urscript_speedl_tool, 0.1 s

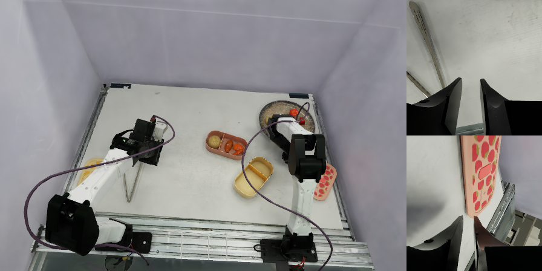R 446 904 426, 76 57 -31, 46 -81 -36, 14. L -172 829 422, 16 87 48, 95 0 -31, 25. Camera 950, 2 84 54, 100 -3 0

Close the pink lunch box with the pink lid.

speedl(in_tool([0.000, 0.000, 0.000, 0.00, 0.00, 0.00]), a=5) # right
rq_move(213) # right
speedl(in_tool([0.000, 0.000, 0.000, 0.00, 0.00, 0.00]), a=5) # left
rq_move(176) # left
